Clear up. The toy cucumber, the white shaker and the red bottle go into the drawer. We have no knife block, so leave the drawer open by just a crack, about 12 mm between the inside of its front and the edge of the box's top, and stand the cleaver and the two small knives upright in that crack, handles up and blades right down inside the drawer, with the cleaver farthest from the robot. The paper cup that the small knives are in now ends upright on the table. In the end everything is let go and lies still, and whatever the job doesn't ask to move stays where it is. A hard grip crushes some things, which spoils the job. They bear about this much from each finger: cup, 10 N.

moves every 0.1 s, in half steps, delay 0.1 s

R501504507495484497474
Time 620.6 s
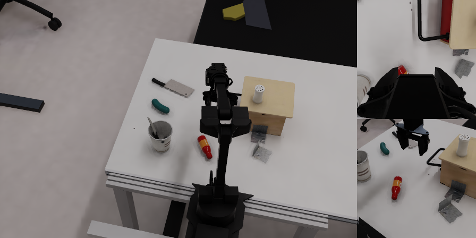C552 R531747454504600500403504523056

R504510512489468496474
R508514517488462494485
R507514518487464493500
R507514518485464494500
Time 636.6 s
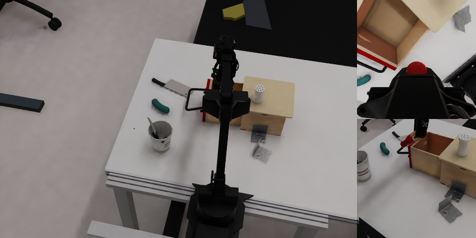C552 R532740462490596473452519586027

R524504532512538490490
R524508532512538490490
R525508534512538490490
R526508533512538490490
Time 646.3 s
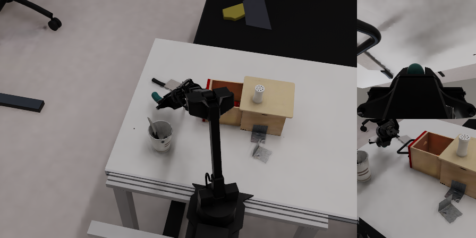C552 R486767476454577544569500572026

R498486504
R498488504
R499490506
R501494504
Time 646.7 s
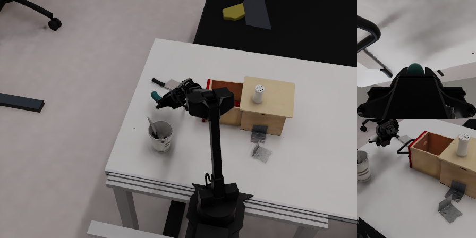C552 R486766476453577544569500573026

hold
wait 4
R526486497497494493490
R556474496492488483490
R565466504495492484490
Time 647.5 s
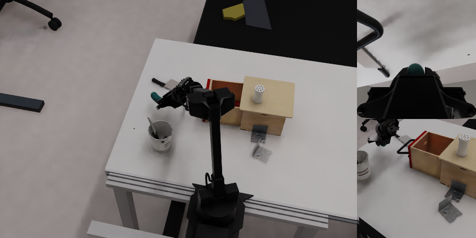C552 R487764475454580539564499577026

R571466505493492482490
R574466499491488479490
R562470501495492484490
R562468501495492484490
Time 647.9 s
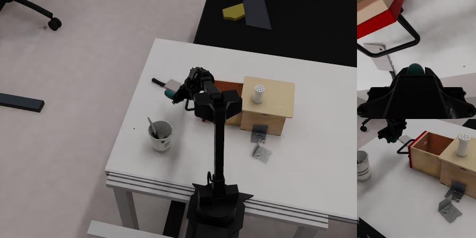C552 R500758474461587529555496584026

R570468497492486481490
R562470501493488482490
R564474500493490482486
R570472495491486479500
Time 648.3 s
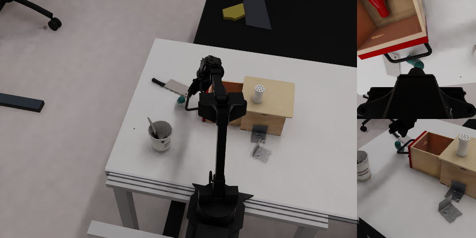C552 R511752473470593521546495589000

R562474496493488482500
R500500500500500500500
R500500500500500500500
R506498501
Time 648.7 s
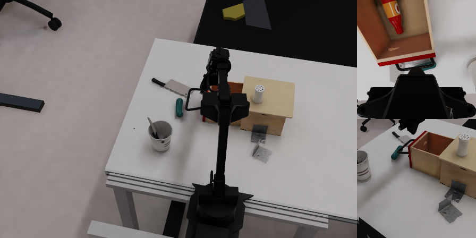C552 R519748473477596516540494592000

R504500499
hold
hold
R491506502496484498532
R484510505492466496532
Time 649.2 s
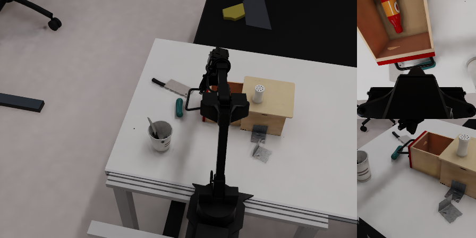C552 R519747473477596515538494592005

R476514509489460496523
R468522508487458497505
R465520508489458499500
R466518509489458499500
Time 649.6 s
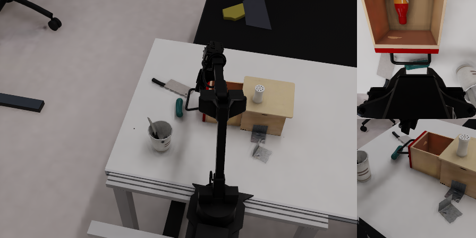C552 R516747475476597504512499599032

R466520509489458496500
R466520509489458496500
R467520506487458497500
R468520508489460499500
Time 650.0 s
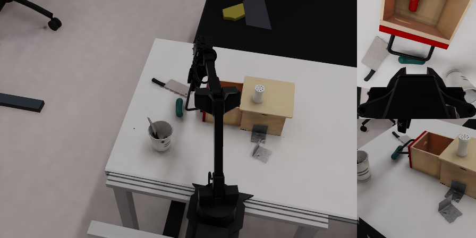C552 R510749477479597491483505598032

R471520508490460498500
R471520508490460498500
R472522507490460498500
R474526506489460496500
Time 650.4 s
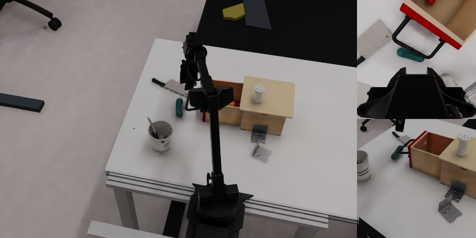C552 R506750479484597481457511590032

R475528505489460496500
R478532505489460496500
R480532504487460497500
R481534502489460499500
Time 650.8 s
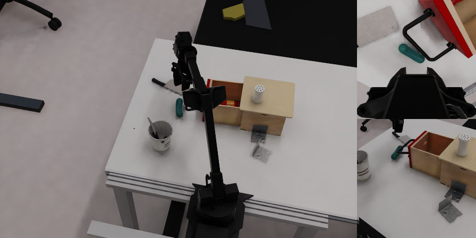C552 R503753481493596471434517573032

R486538501490462498500
R489538499489462496500
R489538499489460496500
R489540499489460496500
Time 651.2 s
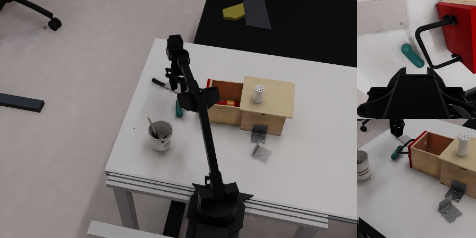C552 R501758482504594465417522551032

R490528498493478498500
R490526498493480498500
R494522499494474499500
R494526499493476498500
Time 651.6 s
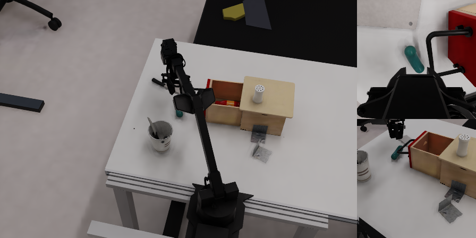C552 R500762482512592463409525534032

R493520498493486498500
R493520498494486499500
R496522498494480499500
R496522498495478497500
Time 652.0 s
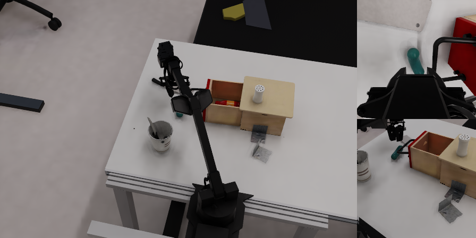C552 R500765482517591462406526522032

R493522498495480497500
R493516498496488498500
R495510497
R497508497
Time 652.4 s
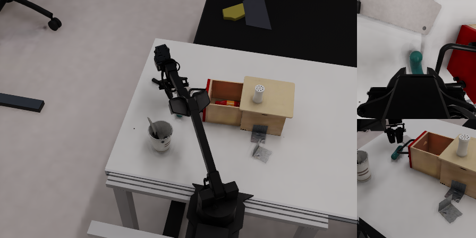C552 R499767483522590462405528512032

R499506498
R499508498
R499508498
R499506498
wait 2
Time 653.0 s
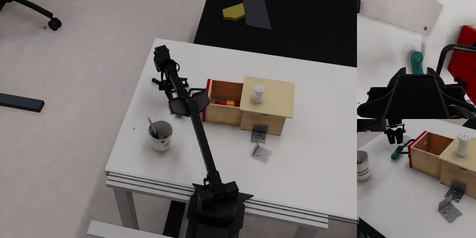C552 R499768482522590462405528511032

hold
R506518501500504503500
R511534501500510503500
R513538500500508503500
R513540497
R513530497
R512522498498502501500
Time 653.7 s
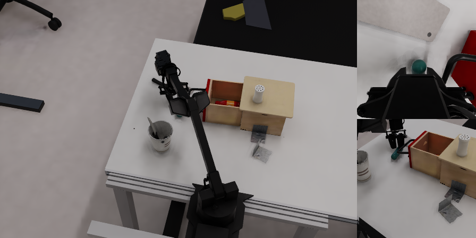C552 R500773482522590462405528511032

R509516498
R507510499
R506508501498502501468
R506506501498502501468
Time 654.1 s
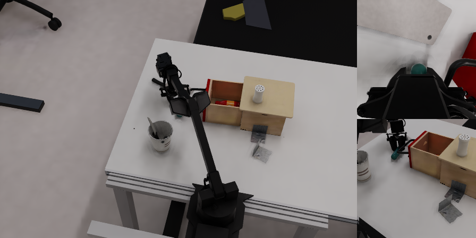C552 R501775482522590461405528511028

R506506501500502500477
R506508501500502500477
R504504502500502503477
R490484500
R476462499
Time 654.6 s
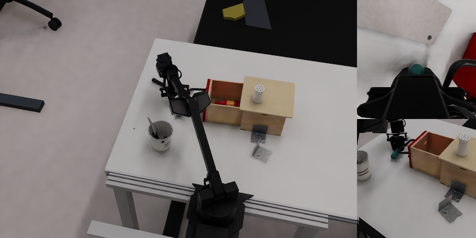C552 R501775482522590461405528511024

R468444498
R460426502
R467450501
R477486498
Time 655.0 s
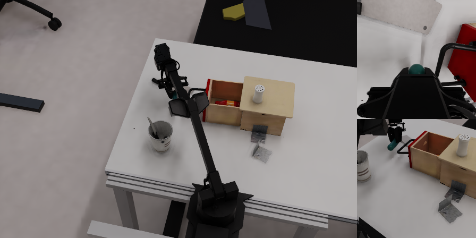C552 R498766483520590461405527513024

R488498494
R492496496
R492492496
R492492496
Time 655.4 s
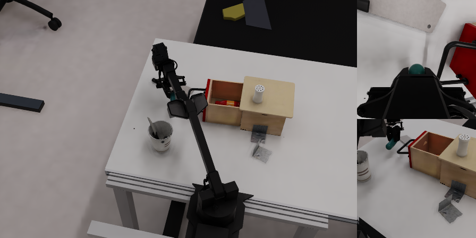C552 R497766483521590461405527512024

R492494496
R493494498
R497494500
R498496501
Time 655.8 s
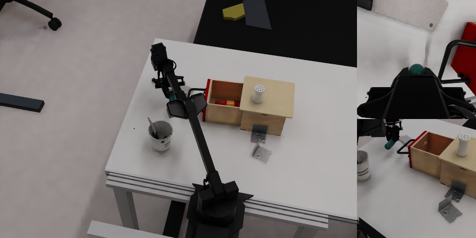C552 R496766483520590461404527512024

hold
hold
hold
hold
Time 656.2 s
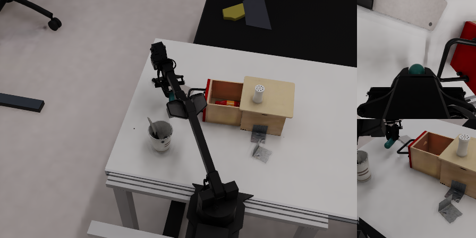C552 R496765483520590461404527512024

R519490498506518498490
R535476495510534497490
R542460494512538498490
R547452498514540499490
R550458498516540497490
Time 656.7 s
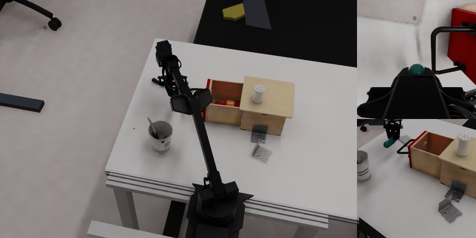C552 R500761480515591462410529533024

R546462496514538499490
R543460496514538499490
R543462493513538497490
R545462495513540497490
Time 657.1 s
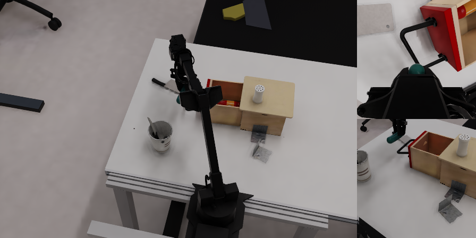C552 R507754479508594467423527558024

R545464495513538497490
R546470493513538497490
R548474492513538497490
R551476492513538497490
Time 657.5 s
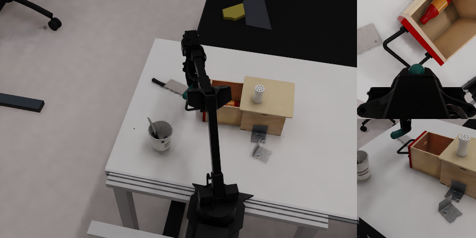C552 R514748477502596473442523578024

R551478492513540497490
R552482491513540497490
R554486490513538497490
R557492487513540494490
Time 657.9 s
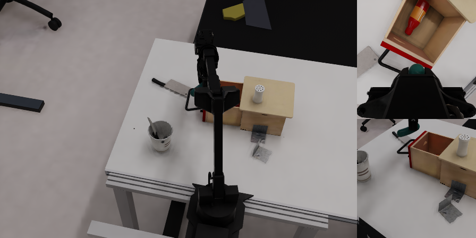C552 R522745475499598481465517592024

R560494488513540494490
R560498488513538494490
R560500488513538494490
R561500486512540496490
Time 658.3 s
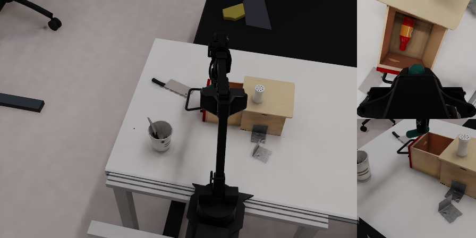C552 R531744473497600491491509599024

R561500486512540496490
R557512487511534494490
R547526488509526495490
R532548489502516496490
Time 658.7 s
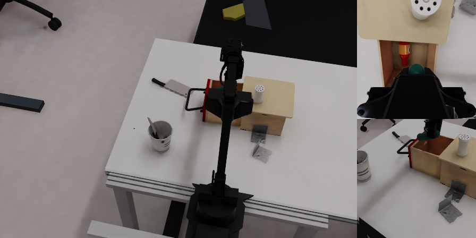C552 R539746471498600499515501599024

R519554492499506498490
R513552494
R511540494
R511534494
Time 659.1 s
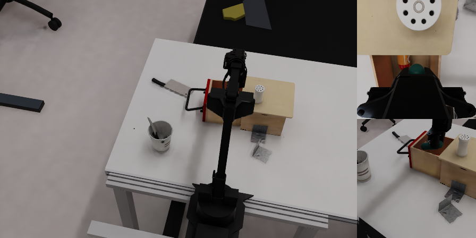C552 R542754470498600501520500598024

R512530496
R512530496
R512526496
R509524495
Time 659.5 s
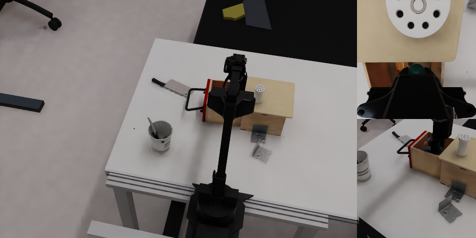C552 R542759470498600501521500598024

R509522495
R509522495
R511522494
R509520495
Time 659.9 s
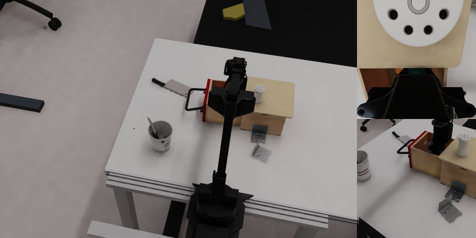C552 R543762470498600501521500598024

R509512495499498498514
R507508497499496498507
R507506497499498498505
R507506497
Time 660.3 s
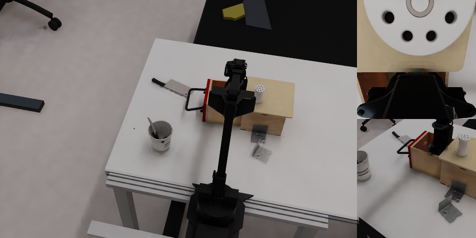C552 R543763470498600500521500598031

R507504497
R506504498
R504504499
hold
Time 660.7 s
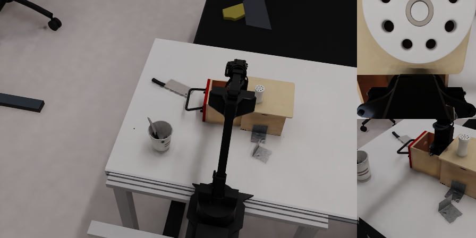C552 R544763470498600500521500598031

hold
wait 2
R500462500
R498422504502500496500
R504414505501500489500
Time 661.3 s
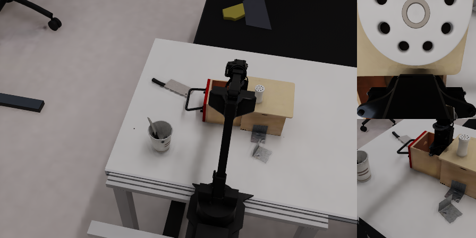C552 R544762469499600497520503598031

R508418507502500480500
R513442503499502473522
R514452501496500467522
R513456503496500467512
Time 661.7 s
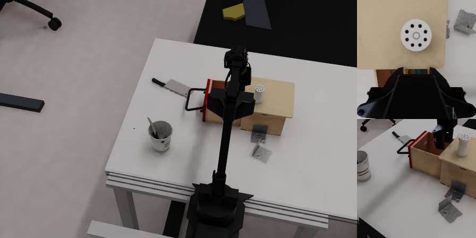C552 R549749468515599495521502598045

R513456503496500467500
R511462501496500467500
R513464503494500467500
R510464502494500467500
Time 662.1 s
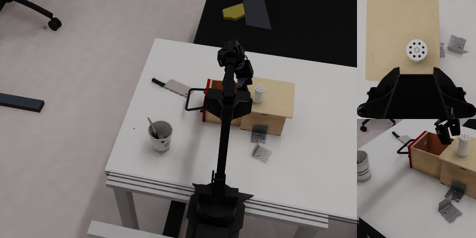C552 R554742468539592490521502598052

R511462504495502465500
R511464501495502465500
R513464503495500465500
R501478502498500481500
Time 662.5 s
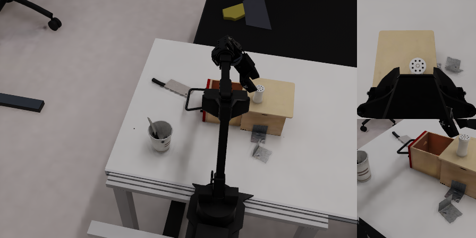C552 R558735467561578485522501598052

R493492503
R491494502
R494494502
R494494502
R494496502
